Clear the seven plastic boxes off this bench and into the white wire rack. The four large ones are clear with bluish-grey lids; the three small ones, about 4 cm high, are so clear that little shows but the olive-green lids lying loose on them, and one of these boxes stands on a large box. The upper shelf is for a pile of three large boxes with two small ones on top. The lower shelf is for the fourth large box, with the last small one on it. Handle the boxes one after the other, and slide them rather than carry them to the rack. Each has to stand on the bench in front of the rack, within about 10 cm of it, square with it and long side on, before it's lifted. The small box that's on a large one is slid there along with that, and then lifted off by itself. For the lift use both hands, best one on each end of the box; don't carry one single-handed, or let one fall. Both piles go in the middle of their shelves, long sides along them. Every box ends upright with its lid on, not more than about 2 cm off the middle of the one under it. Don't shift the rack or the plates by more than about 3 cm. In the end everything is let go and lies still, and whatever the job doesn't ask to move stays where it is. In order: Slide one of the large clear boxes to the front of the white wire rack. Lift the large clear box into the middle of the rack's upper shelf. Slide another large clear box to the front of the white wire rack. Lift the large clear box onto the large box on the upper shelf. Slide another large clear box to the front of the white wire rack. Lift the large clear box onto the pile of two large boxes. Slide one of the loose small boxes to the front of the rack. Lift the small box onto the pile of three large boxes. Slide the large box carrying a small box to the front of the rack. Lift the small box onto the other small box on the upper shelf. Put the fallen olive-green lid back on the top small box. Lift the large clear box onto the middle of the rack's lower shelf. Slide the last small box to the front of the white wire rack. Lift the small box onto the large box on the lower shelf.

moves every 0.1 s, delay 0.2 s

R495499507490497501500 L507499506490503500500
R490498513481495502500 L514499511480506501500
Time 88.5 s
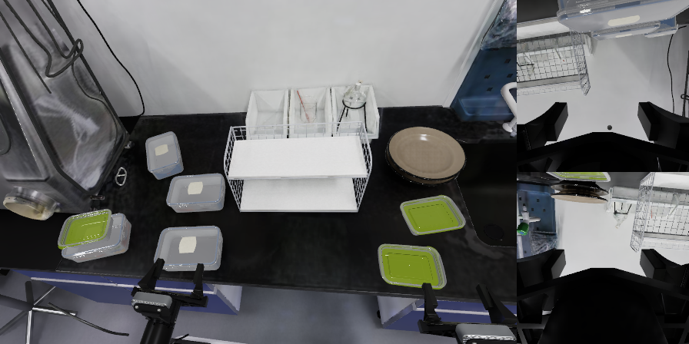C551 R580656293507513599401509506086 L433656312511506599402486512086

R484500520473492503500 L522500516474510501500
R480503523471490503500 L527495518473512500500
R475503528472488503500 L533492522474513499500
R472500531474486504500 L537490525476514498500
R468492539478484505500 L543482531479516496500
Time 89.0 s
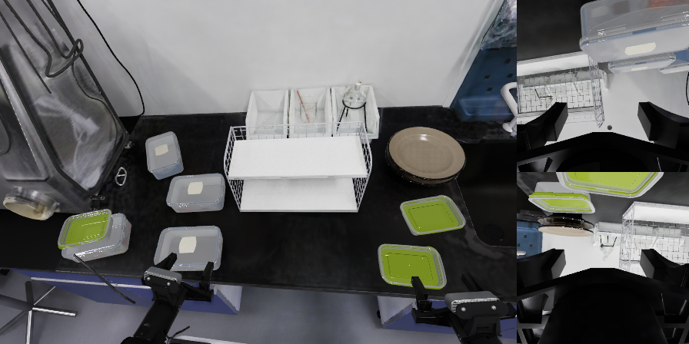C551 R573660302494552586400504491086 L441663318522547585405492530086

R463487545481482507500 L548477535482518495500
R457488549484482508500 L555480538484519495500
R453492550486481507500 L560486537485520495500
R444509543485480505500 L567502530486523499500
R438522536484479503500 L571514524488525503500
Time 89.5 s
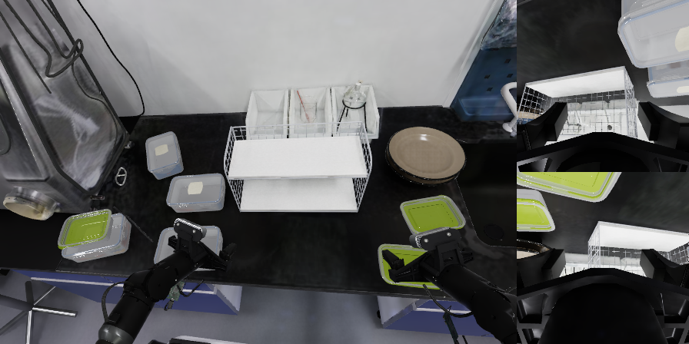C551 R561658320474570566404492472086 L458662332539568562413505549086

R435530531489473496500 L572519520497532510500
R434530529495467491500 L572519519506539514500
R441530525501467488500 L564521519506533511500
R449530524505469488500 L557522519502523506500
R463525518504479492500 L544520515499512502500
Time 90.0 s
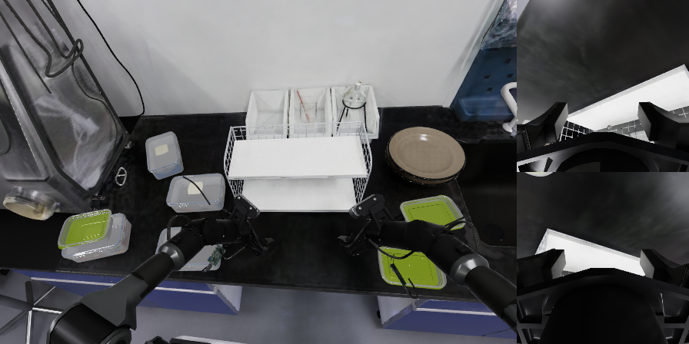C551 R535678337462583540422495437086 L486681342546582534444497583086

R473519513502487496500 L534515511498507501500
R482502506501494500500 L523498506500504498500
R488488501501497502500 L517483503502503496500
R491479498502498503500 L513474502503502495500
R492477498502498503500 L513471501503502495500
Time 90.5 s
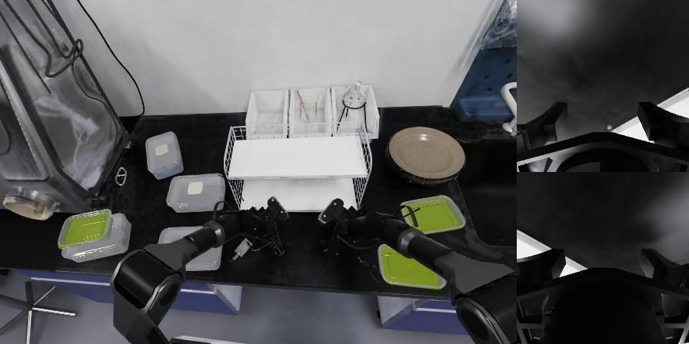C551 R528691342464586535432501427086 L494695345543586527449498586086

R493478497502497503500 L512471501503502495500
R494478497502498503500 L512471500503502495500
R495481496501498503500 L509475499502501495500
R495486496 L506482498501501497500
R497492497 L503491498
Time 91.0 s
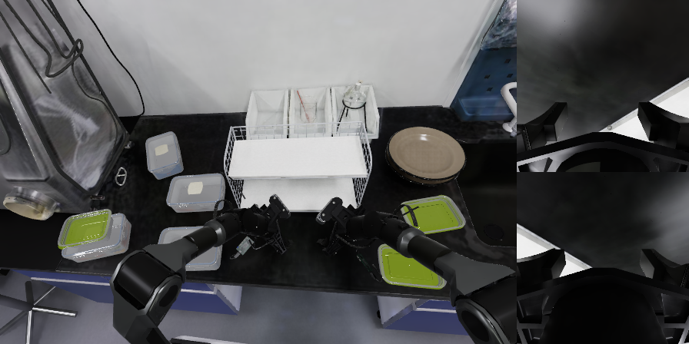C551 R527687342462585536432501426086 L496690346546584529451497587086

R499497498 L501496499
hold
hold
hold
hold
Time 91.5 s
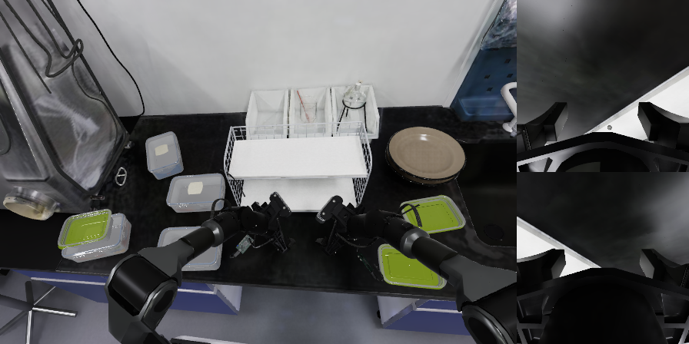C551 R526685341460584536433500426086 L497688345547584528452498587086

R501514500498500499500 L499511500499499500500
R501527499496500498500 L497521500498499501500
R501533499496499498500 L497527499
R502533499497500498500 L496532498
R502529498 L496530498
R502526497 L496527499499501502500
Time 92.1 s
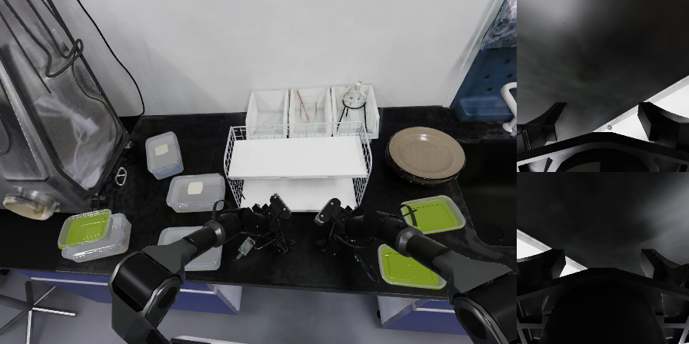C551 R526691341460586533434499425086 L497693345547584528450499587086

R502523496 L497523498
R502520496 L497520498
R502518496 L496518498
R502518497 L496517499
R502518497 L496517499
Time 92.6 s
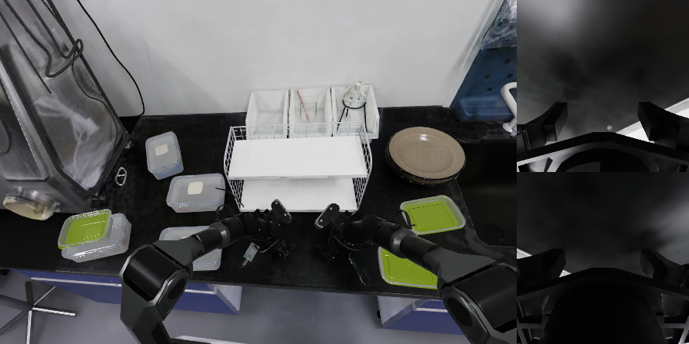C551 R526697342461585534433499425086 L497699345547584528451499587086

R503518498 L495518500499499502500
R503515497 L495515499
R503512496 L495512498
R503510495 L495512496
R503510495 L495512495498501502500
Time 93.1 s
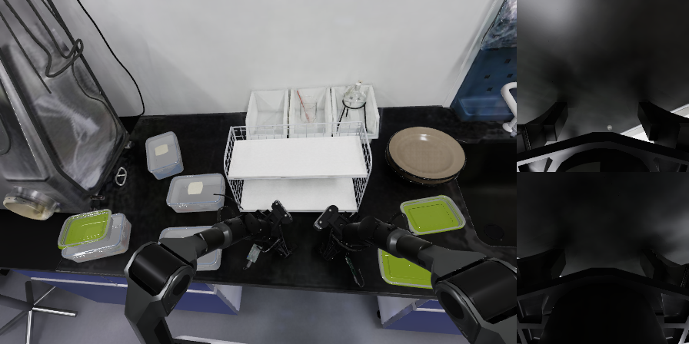C551 R525700342460585534433499425086 L498701347547583529449498586086

R503510495 L495512495498501502500
R503510495 L494512495498501503500
R503510495 L494512495498501503500
R503510495 L495511495498501503500
R502509495 L495510495498501503500
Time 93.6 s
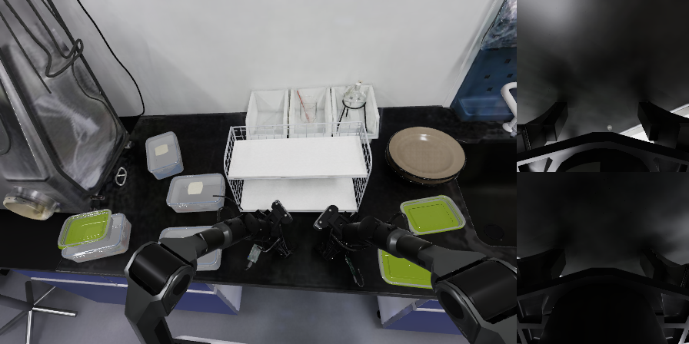C551 R525700342460585534433499425086 L498701347548583529450498586086

R502509496 L495511495498501502500
R502508496 L495510495498501502500
R502508496 L495510495498501503500
R502508496 L495511495498501503500
R502508496 L495511495498501503500
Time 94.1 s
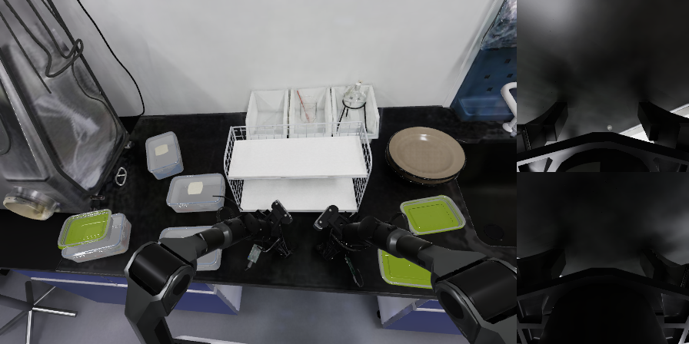C551 R525700342460585534433499426086 L498701347548583530449498586086

R502508496 L495510495498501502500
R502508496 L495510495498501502500
R503508496 L495510495498501502500
R503508496 L496510495498501502500
R514482491504503500500 L476487501503495500500
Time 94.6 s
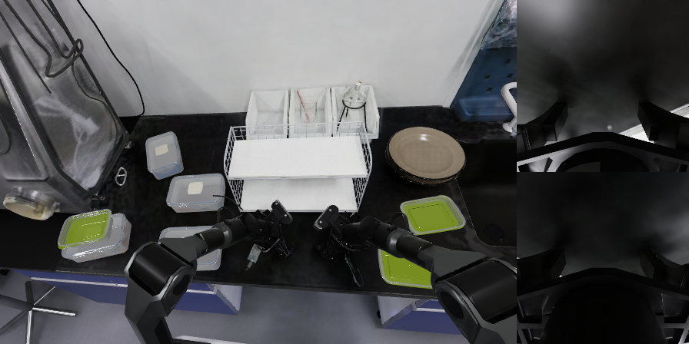C551 R525700342460585534433499426086 L498701347548583530449498586086

R526456485509507502500 L456464508508488497500
R535437477514509504500 L441446512514489498500
R537423479518510506500 L439430519520493498500
R535426473508507510500 L440431516524507508490
R532434467497503514500 L440438509525519518490
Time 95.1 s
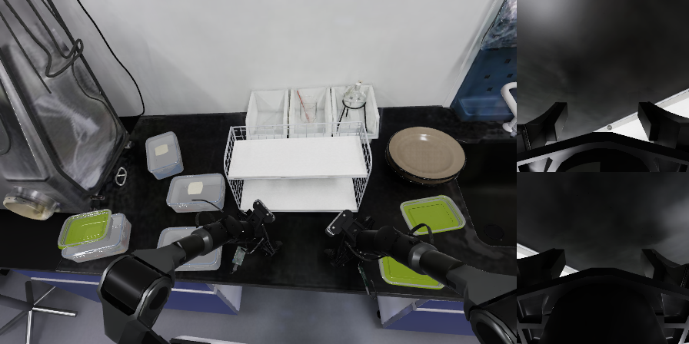C551 R535686334462581546428505431086 L480689349544579543440491579086

R530442462494501513500 L439444503524526527487
R527448459495500510500 L439446501523527532491
R524462464501502505500 L437448502520526537488
R521477466503504501500 L435449504518525540492
R514496471500503499500 L429459504511523543489
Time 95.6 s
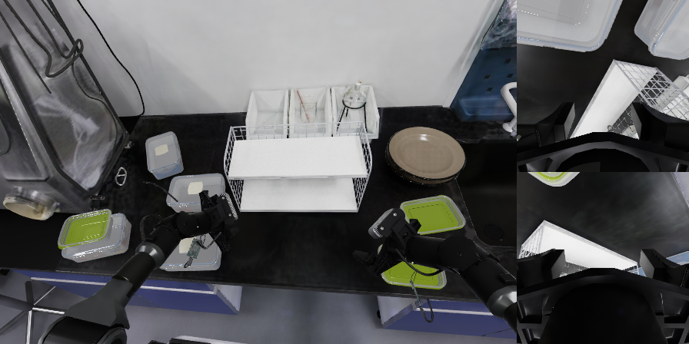C551 R550662318454575548425496434086 L452667349531579554484449584063

R509507476496501499500 L425467504505522545492
R504507486496501500500 L420477504499514539491
R501503494497501501500 L417484504495507533495
L417492503495493520500
R499498502498501502500 L417500503496483510500
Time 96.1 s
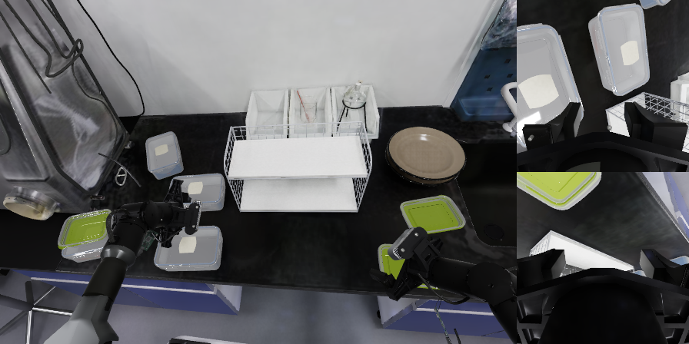C551 R553663311457577548425498434086 L420659348499587550531453583050

R499498502498501503500 L426520499492480502500
R499498502498502503500 L434536495488481498500
R499498503 L450554490482485495500
R498497503 L462563487480488493500
R498498503 L473562485480491493500
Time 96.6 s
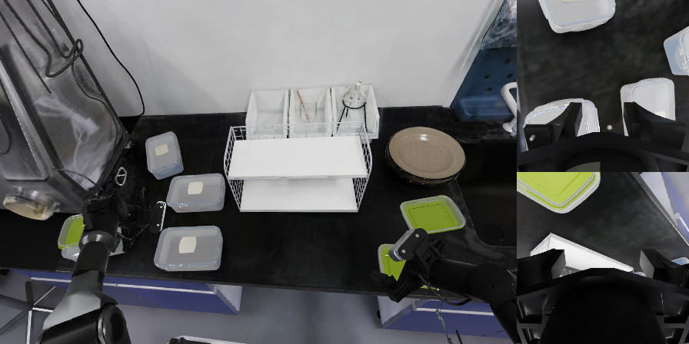C551 R553663310457577547424497435086 L393674345488595530508471595050

R499499502 L479557483481493493500
L485544484484495494500
L489534486487496495500
L493517492493498498500
L495504496496499499500
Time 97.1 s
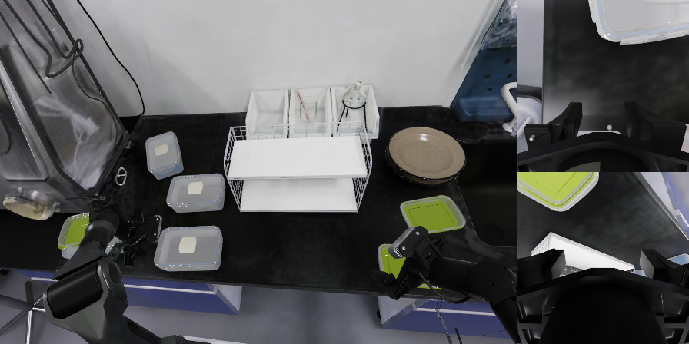C551 R553663311456576547424495436086 L387696339497600507497493600050

L497497498
L497496499
L498496498
L499496498
L499497498
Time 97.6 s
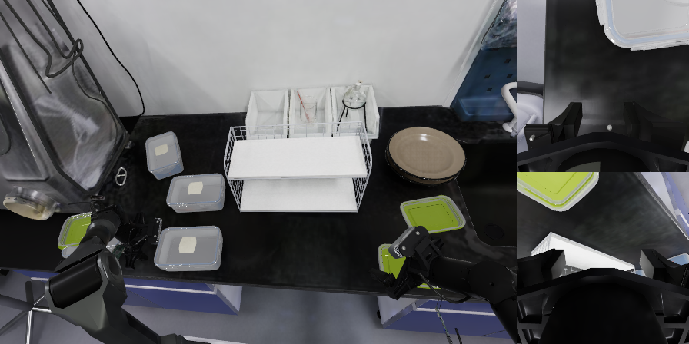C551 R553663311456576547424495436086 L386697339497600506497494600050

L499498498
L499498499
hold
hold
hold
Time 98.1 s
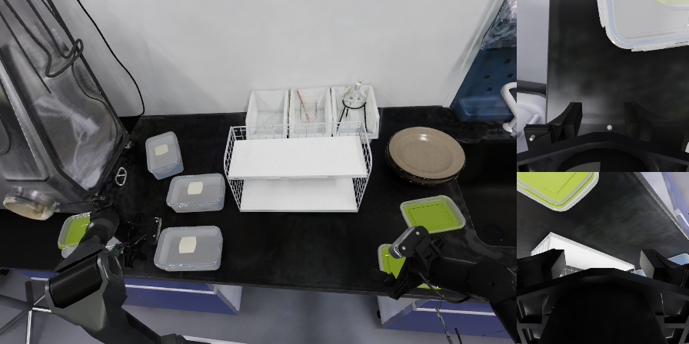C551 R553663311456576547424495436086 L386696338497600504497496600050

hold
L509505496498500500500
L518509492496501499500
L525509493496500499500
L529506496
L529503499
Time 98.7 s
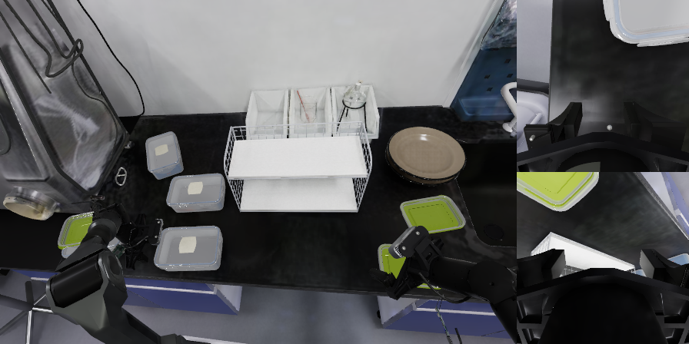C551 R553663311456576547424495436086 L389698336498600501497499600050

L529502500500501500500
L531501501
L533502501
L538503501500502499500
L542503501
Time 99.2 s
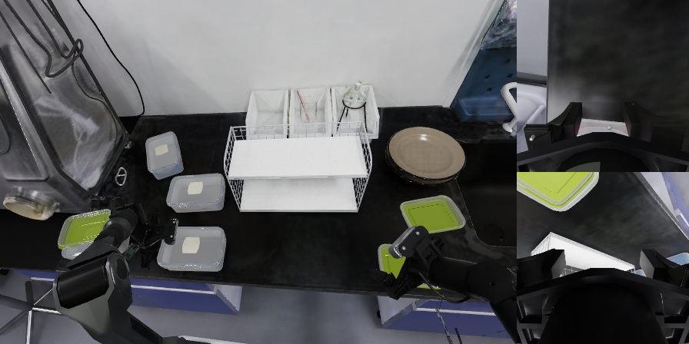C551 R553663311456576547424495436086 L401698337498600500498500600050

L545503501
L546503501500501499500
L547502501
L547502501
L547502500500500499500
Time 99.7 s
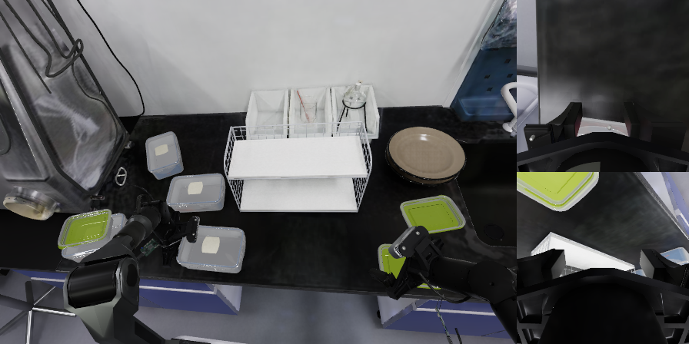C551 R553663311456576547424495436086 L417698338498600500501500600050

L547502499
L546502499499501499500
L547502500
L547502500
L547502499
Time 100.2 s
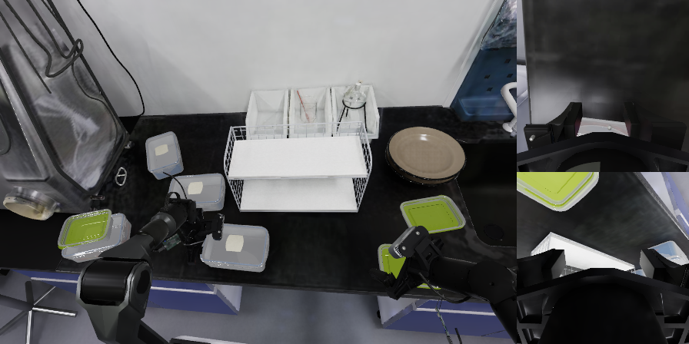C551 R553663311456576547424495436086 L438698340498600502503498600050

L547502499499499499500
L547502498
L545502497
L544502497
L538502496499499499500
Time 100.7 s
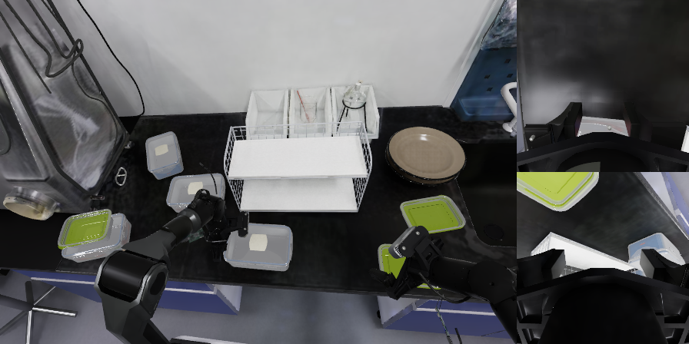C551 R553663311456576547424495436086 L454698340498600502504498600050

L534502496
L527501496
L524501496
R492505503501498503500 L518501496
R484510506502497506500 L513501497
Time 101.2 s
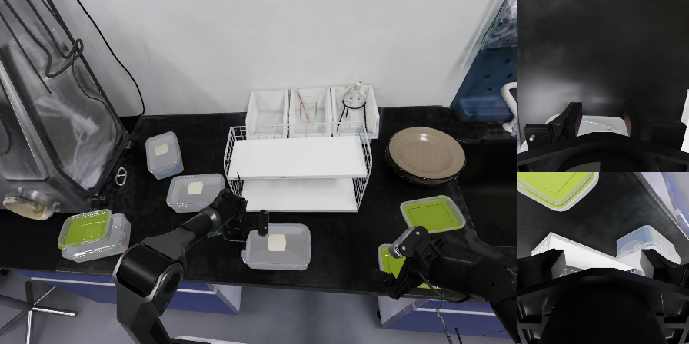C551 R553663311455576547424495436086 L466697340498600502504498600050

R463522505503492510500 L503500497
R447532502504488512500 L496499497
R437531505507486509500 L497490489501490482508
R436524509510486505500 L500480480503481466508
R446515511510489501500 L503471477509473456515
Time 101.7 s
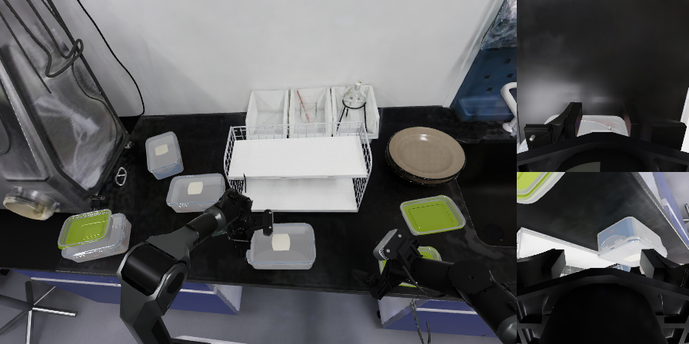C551 R536672314441567545433490426086 L466696338506600501497499600055

R455508508509490499500 L507466480514468455512
R471503507506494499500 L505465480520469460516
R483499506505497499500 L503464479523469466511
R492498504503499499500 L502475480521475475512
R496498503502499499500 L501486482517480482507
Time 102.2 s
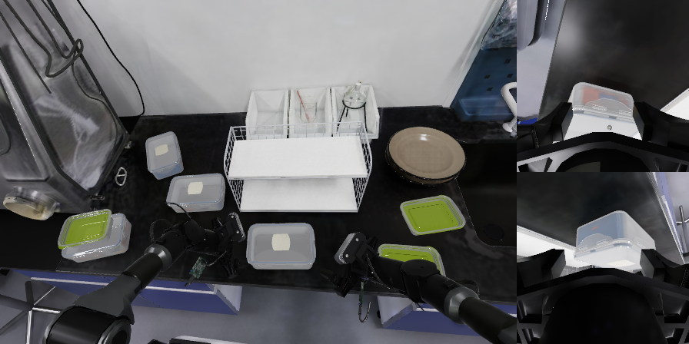C551 R525678319441566547436498423086 L466682327549582530460491591078

R494495499502497500500 L500495491509487489500
R492493496502496502500 L500499499503492494500
R490491495502495503500 L500501504500495497500
R489490494502494503500 L501502503499497498500
R489490494502495503500 L501503502498497499500
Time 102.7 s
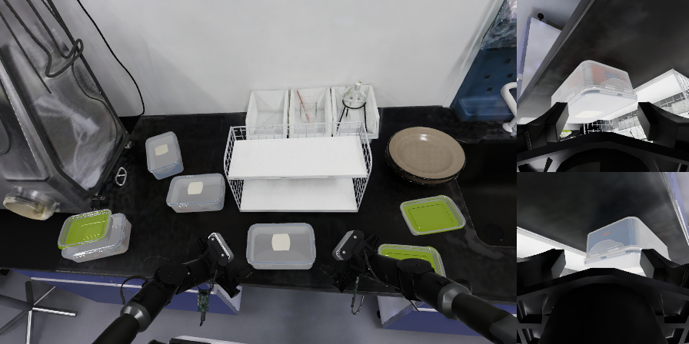C551 R526680321446568549433500426086 L465678322554567550444484582084

R489490494502495503500 L501504502498498499500
R490491495502495503500 L501504502498498499500
R493491496502496503500 L501504502
R495493497501497502500 L500503501
R498496499 L500502500
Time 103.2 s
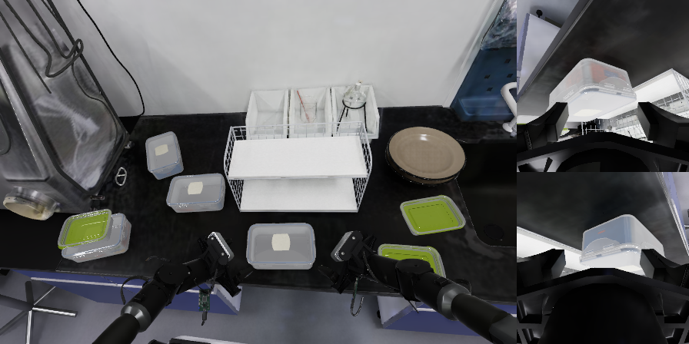C551 R524679320443567548435499424086 L466678323554567551443486581084

hold
hold
hold
hold
R495514497496499494500 L505517492493504502500
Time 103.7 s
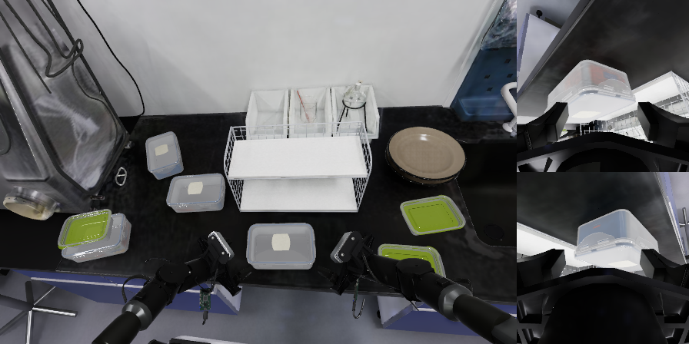C551 R523678320442566547437500422086 L465678323554567551442486580084

R489529494491497488500 L509535484485507503500
R488534500492498484500 L512535490485508504500
R491534508494501484500 L512527499487507503500
R490520514499503489500 L518511506494505501500
R487509518502504493500 L523500508498503499500
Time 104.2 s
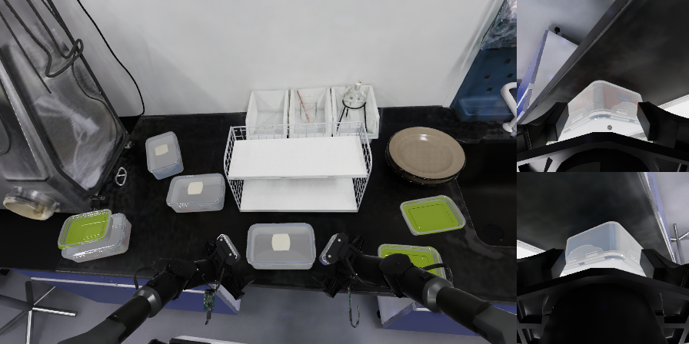C551 R517686319448577538441500419086 L468690321553577535448497585084

R493503520503504496500 L518496509
R500501523504504497500 L511495513
R505500523504503497500 L505494515
R507500524505503497500 L504494515
R508500525504503497500 L503493515
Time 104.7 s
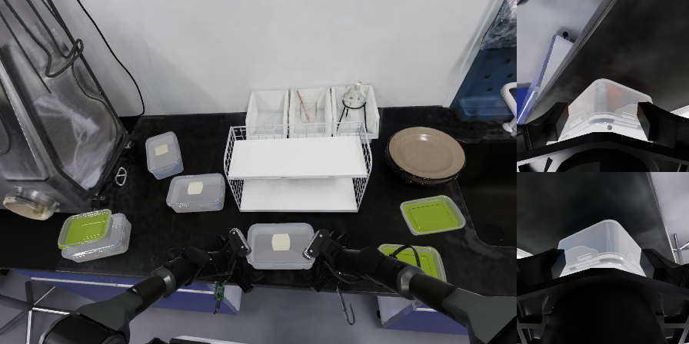C551 R512687324450578537441501419086 L474691325553578533450498586084

R508499525504504498500 L503493515502501499500
R508499523504504498500 L502493512
R508499522505504498500 L502494510
R508499518505504498500 L502494506
R508499515505504498500 L502493503
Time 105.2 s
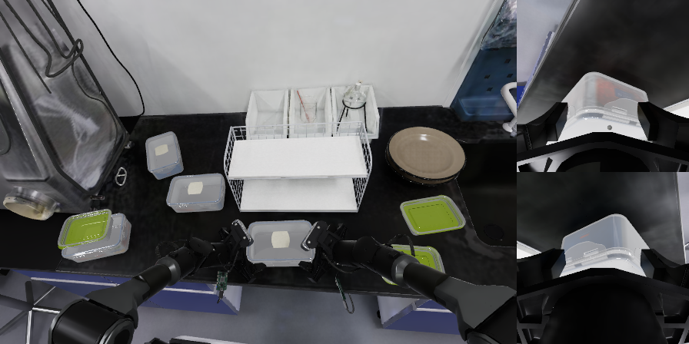C551 R512687328450578537441500419086 L474691330553578533449498586084

R508500509504504498500 L502493498
R507500505504504498500 L502494494
R505500503504504498500 L503494492
R504500502504504498500 L504494491
R502499505505504498500 L507492493
R500497508505505498500 L509492496
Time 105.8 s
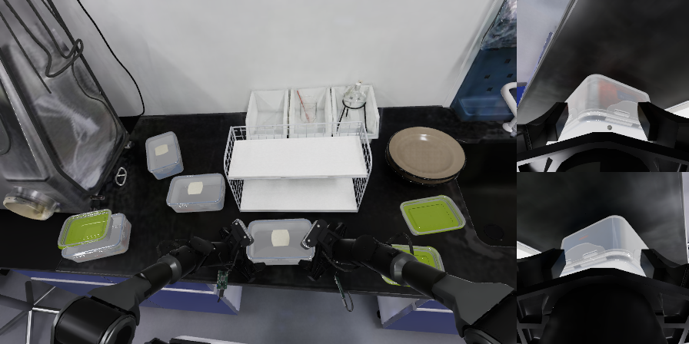C551 R511688328450579536442500419086 L475691329553578532449499586084

R499496509506505498500 L510492497
R499495511506505498500 L511492498
R497494509506502498500 L512491495501502497500
R494494506505500499500 L515490491500505496500
R492494504505498500500 L517489488499507495500
